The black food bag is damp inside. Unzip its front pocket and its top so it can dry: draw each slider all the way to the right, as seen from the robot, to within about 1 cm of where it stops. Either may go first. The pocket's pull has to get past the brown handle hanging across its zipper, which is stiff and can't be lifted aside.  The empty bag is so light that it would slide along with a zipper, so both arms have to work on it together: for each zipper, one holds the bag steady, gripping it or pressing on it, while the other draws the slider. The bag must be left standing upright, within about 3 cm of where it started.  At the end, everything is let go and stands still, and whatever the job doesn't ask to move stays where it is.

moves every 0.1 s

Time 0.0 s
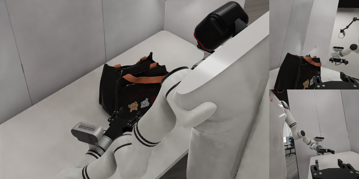C543 R534713479429499430430512571062e600685495 L498718458549500587586480452062e497684389

R502498515505500495500 L500501505502499507495
R503495529511500490500 L501502509505498513500
R502495523510499494500 L503500508505499509500
R503495523510499494492 L502500508504499509500
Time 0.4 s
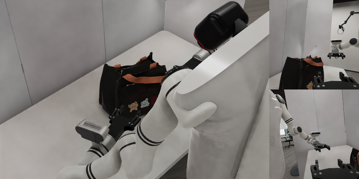C543 R535711488430515431431511572061e600684497 L498718461547502588588496453058e501685391

R504495531511499490492e508491517 L500501510505498514500
R503496524509499493495e511493515 L503500509504499509500
R503495528510501493495 L502501509504498509492
R504495533512500490500 L500502511505498514492
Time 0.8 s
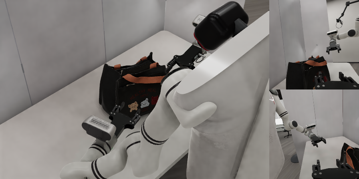C543 R536710499433533433432510573052e602680504 L498719464544505590588515456053e505687394

R503495525510499493500 L502501508504499510495
R503495525510499492500e507486518 L502501508504499510495e512504498
R505495531512499490500e508480523 L501501511505498514500e514505498
R502493529510501494500 L500501507504497509500
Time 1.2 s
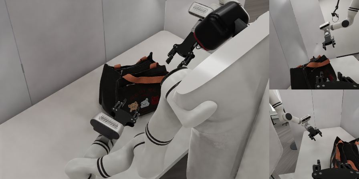C543 R538708510439550438433508573051e603673512 L499719468541506591585532459046e510688394

R500495527510500492492 L501501508504498510500
R500497532513499489492 L500502510505498515500
R499496525510500494495 L502501507503499509500
R495499523510500493495e499481514 L500502507503498509492
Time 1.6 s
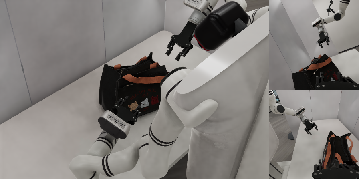C543 R538707520447565446433506574043e600665518 L499720472539507592579549462045e513689393

R492503529513500488500e492473517 L499502510506497514492
R483500535515500489494 L499502511507496516492
R481504532515499488500 L498503511506496516495
R477507528515499488494 L498503510505496515493
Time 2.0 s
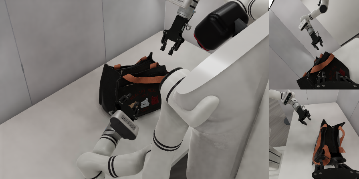C543 R532710532461583461433504574036e593654523 L500721476534507594566570471034e517691388

R474508526514500489495 L499502510505497515495
R481504517509500493500 L498502506504498509500
R481504516509499493495 L499501507504498509500
R481508519511499491500 L500501509504498512500e503501493
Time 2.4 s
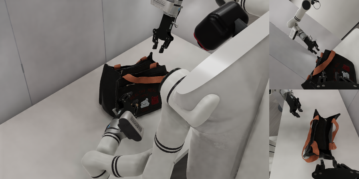C543 R524714540473593473433502574029e580643522 L500721480530506595553582478031e518691386

R479503516510499494500 L499501506503498510500
R489499509505500498500 L497502506504497512492
R496497504 L499502510506497515492
L501503512506497515492
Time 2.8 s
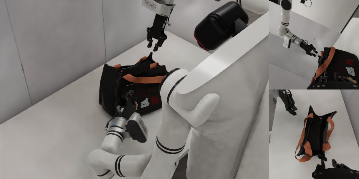C543 R520714543477595479433500574028e572635519 L500722484526505596535593486023e519691385

L500503512506497516495
L499501507503498508500
L500501506502499507495
Re497495499 L500500508504499511500e497500498
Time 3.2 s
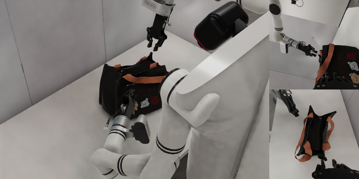C543 R520714543477595479433500574028e572634519 L500723487523503597519598492017e519691385

Re497495499 L501501508504498509500
Re497495499 L498500504502499505500
Re497495499 L500500504502499504500
Re497495499 L500500505503499507500
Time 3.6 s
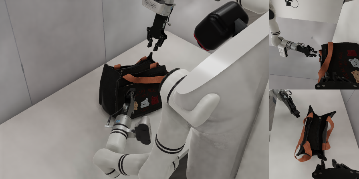C543 R520714543477595480433500574028e572635519 L500723489521502598509600497016e519691385

Re497495499 L500501506502499507500e494499497
Re497495499 L500500507502499507500e493499497
Re497495499 L497501504502498505500
Re497495499 L499501502
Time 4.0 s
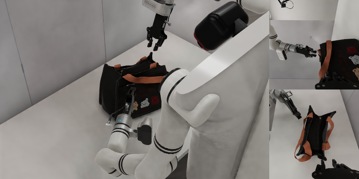C543 R520714543477595480433500574028e572635519 L500724491519500598500600500016e517691385

Re497495499
Re497495499
Re497495499
R499507498
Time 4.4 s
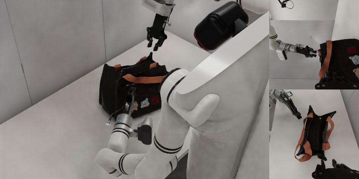C543 R520715543477595479433500574028e572635519 L500723491519500598500600500016e517691385

R498512496
R498513496
R498511497e498504498
R499508498e498502498
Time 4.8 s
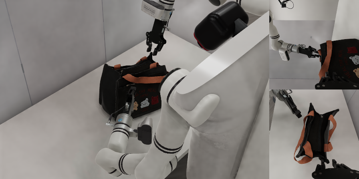C543 R519719542477595479433500574028e572639519 L500723491519500598500600500016e517691385

R499506499
R499506499e496496498
R498505499e495495498
R497504499
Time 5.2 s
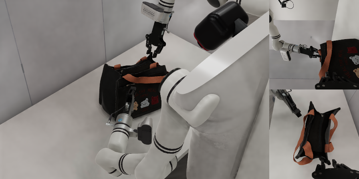C543 R519721541477595479433500574028e572640518 L500723491519500598500600500016e517691385

R497505499e496495498
R499505500e495493498
R498501500500500500472e495492498
R498500500500500500472e496492499
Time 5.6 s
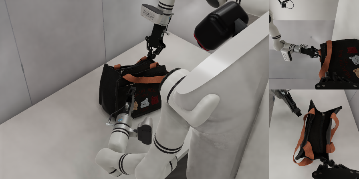C543 R519723540477595479433501574015e571640518 L500723491519500598500600500016e517691385

R498498502500500500485
R498498502500500501486
R498498502501500501487
R499499501500500500487
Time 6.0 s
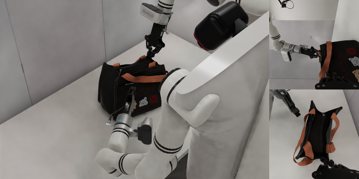C543 R518723541477595480433500574013e571638518 L500723491519500598500600500016e517691385

R501501498
hold
hold
hold
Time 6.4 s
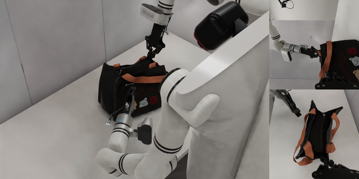C543 R519723541477595479433500574013e570638518 L500723491519500598500600500016e517691386

L501500507
L501501514500501500500
L501500515
L500499512
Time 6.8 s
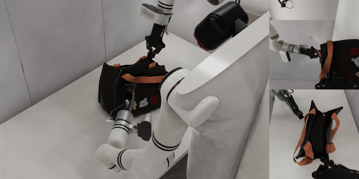C543 R519723541477595479433500574013e570637518 L500723496520500598500600500016e515690388

L501500509e491498502
L501500507e491498500
L498502505
L499502505
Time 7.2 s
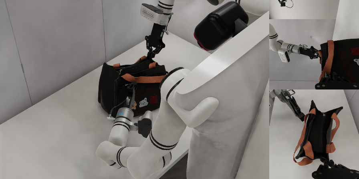C543 R519723541477595479433500574013e570637518 L501724499520500598500600500016e513690389

L501500505500501501494
L500500505500501501494
L500500504500500500493
L500500502
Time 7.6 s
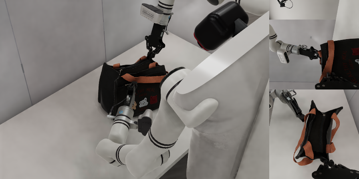C543 R519723541477595479433500574013e570637518 L501724501521500598500600500006e512689391

L500500501500500500492e495499496
L500500500499500500495e495499495
hold
hold
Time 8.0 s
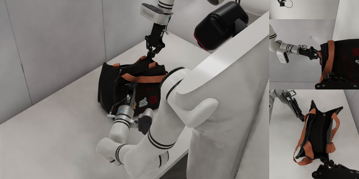C543 R518723541477595479433500574013e570637518 L501723501520500598500600500003e511689390

hold
hold
hold
hold
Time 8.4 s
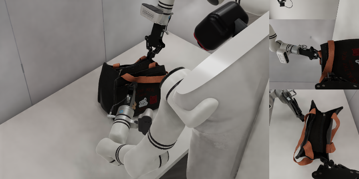C543 R518723541477595479433500574013e570637518 L501723501521500598500600500003e511689390

hold
L499500500500500500514
L499500500500500500505
hold
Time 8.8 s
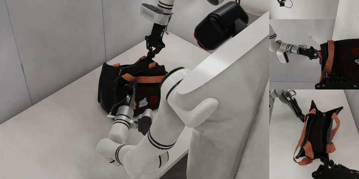C543 R518723541477595479433500574013e570637517 L501724501520501598500600499008e511689389

hold
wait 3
L500500499
L501500498
L501500499
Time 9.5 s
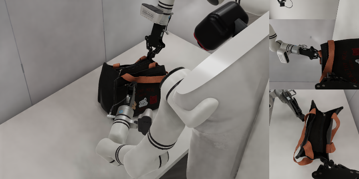C543 R519723541477595479433500574013e570637517 L501723501520500598500600500006e511689389

hold
L501501500500500500494
L501501500500500500494e496499499
Le496499499
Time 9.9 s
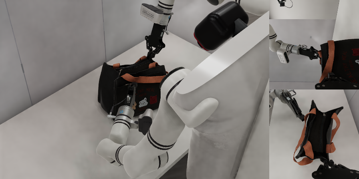C543 R519723541477595479433500574013e570637517 L501723501520500598500600500001e511689389

hold
hold
hold
hold
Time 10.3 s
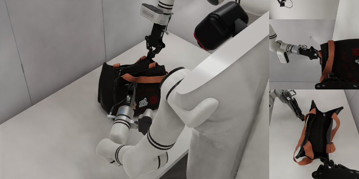C543 R519723541477595479433500574013e570637517 L501723501520500598500600500001e511689389

hold
hold
hold
L503500502
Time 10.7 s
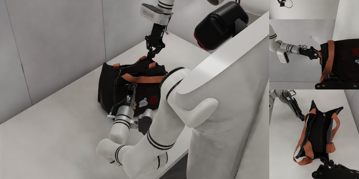C543 R519723541477595479433500574012e570637517 L501724501520500598500600500001e511689389

L505500503
L509500505
L510500505
L511500506
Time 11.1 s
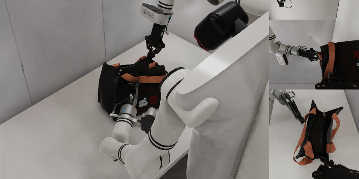C543 R519723541477595479433500574012e570637518 L504724502520500598500600500001e512690389

L511500506
L511500506e497499500
L511500506500501500499e495499500
L511501506500502500499
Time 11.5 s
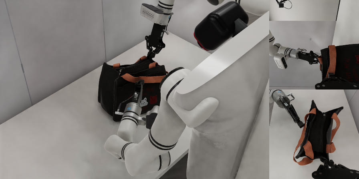C543 R519723541477595479433500574012e570637518 L508724505521500598500600500001e512690389

L515501509
L523501513500503499499
L529501516500504499499
L531501517500504500499
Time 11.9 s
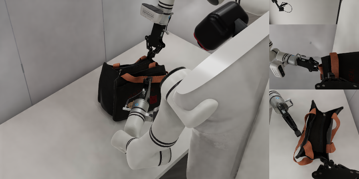C543 R519723541477595479433500574012e570637518 L518724510525500597500600500000e513689393

L528501516
L524501516499502500500
L520499514500502499500
L515498511
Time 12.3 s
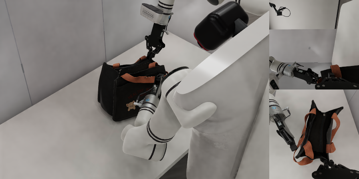C543 R518723541477595479433500574012e570637518 L528725515529501596499600500000e510688398

L500500500500500500500
L500500500
hold
L503498502
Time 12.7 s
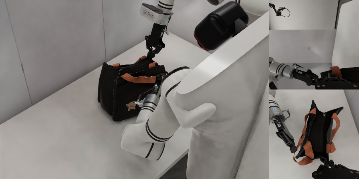C543 R518723541477595479433500574012e570637518 L529725516529501596498600499000e509688398

hold
hold
hold
L499498490501500499514
L496498480501500499509
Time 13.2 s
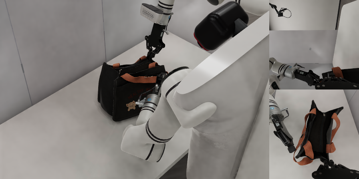C543 R518723541477595479433500574012e570637518 L529724513529500596499600501006e509688396

L487501479499499499505
L482501485
L483502489500498500500
L490501492
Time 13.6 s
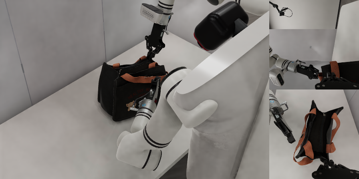C543 R518723541477595479433500574012e570637518 L524724508528500596500600500007e507688390

L491500495
L490500497
L490499498
L492499499
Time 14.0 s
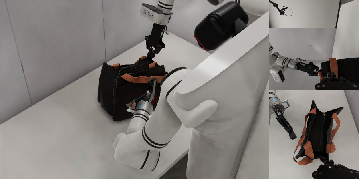C543 R518723541477595479433500574012e570637518 L520724507527500596500600500007e505687390

L493499499
L493500499500499499500
L493500499
L494499499e491496501
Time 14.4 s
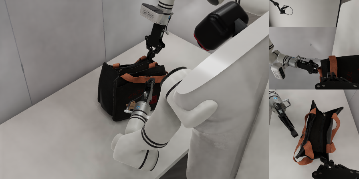C543 R518723541477595479433500574012e570637518 L518724506527500596501600500007e505687390

L496499500e491496501
L497499501
hold
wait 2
L500500504
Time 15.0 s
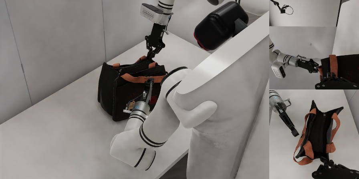C543 R518723541477595479433500574012e570637518 L517724506526500596501600500007e503686391

L501500507
L502499507
L502498506
L501499506
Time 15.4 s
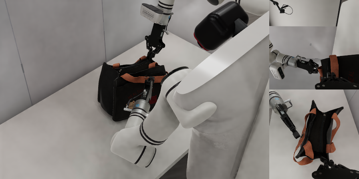C543 R518723541477595479433500574012e570637518 L518724509527500596501600500007e503686393

L501499507
L501499504
L501499504
L501500504
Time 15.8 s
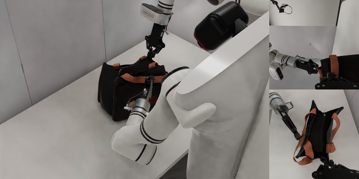C543 R518723541477595479433500574012e570637518 L518724510527500596501600500007e503686395

L502498504e496498503
L501498504e496498503
L498499502500500501493
L499500500500500501493
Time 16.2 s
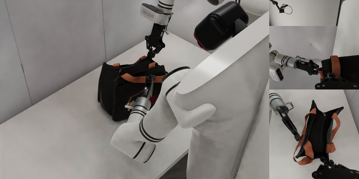C543 R518723541477595479433500574012e570637518 L519724511527500596500600500003e503686396

hold
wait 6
L502501501
L504501503
L509500506
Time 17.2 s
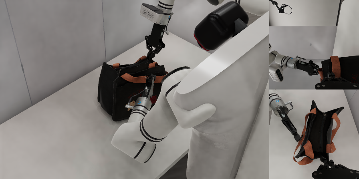C543 R519723541477595479433500574012e570637518 L520724512527499596500600501003e503686397

L513500507499502500497
L516501509
L518501510500502500497
L518501510
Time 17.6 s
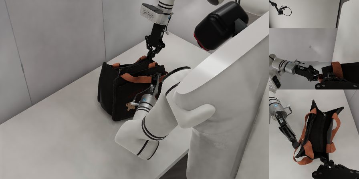C543 R519723541477595479433500574012e570637518 L525724515528500596500600500003e506686400

L516500509500502500497
L512500507
L510501505
L509501505500501500497
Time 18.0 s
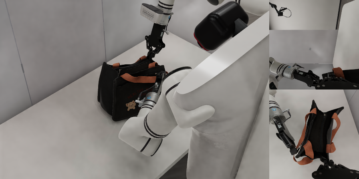C543 R519723541477595479433500574012e570637518 L530724518530500595500600501003e508686402

L508500504e499497508
L505500503
L505501503499502500497
L507501504
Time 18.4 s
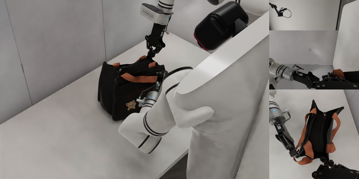C543 R519723541477595480433500574012e570637518 L531724519531500595500600500003e507685404

L508501503
R499500498 L508501503
R499500497 L509501503
R498500497 L508500502
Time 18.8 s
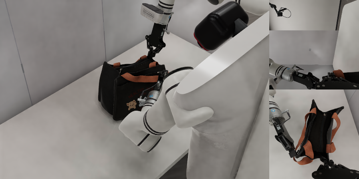C543 R519723542477595480433499574012e570637518 L532724519530500595500600500003e507685405

R498499497 L506500502
R498499496 L506500501
R498499496e501505500 L506500501
R498499496e502505500 L506500501
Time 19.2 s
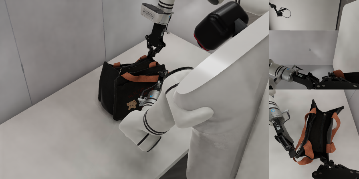C543 R519723542478595480433499574012e570637518 L532724520530500595500600500003e507685406

R498500496 L506500501
R498500496 L505500500
R498499496 L505500500
R498499496 L505500501
